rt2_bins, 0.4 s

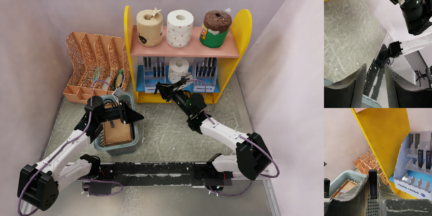R 323 -24 310, 72 65 23, 68 -63 -38, 12. L 199 63 246, 31 -94 -11, -61 -28 74, 30. Camera -178 -8 951, 51 -3 -86, -1 -100 3

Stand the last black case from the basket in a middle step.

0 166 139 128 116 119 92 255 128 143 123 150 140 152 156
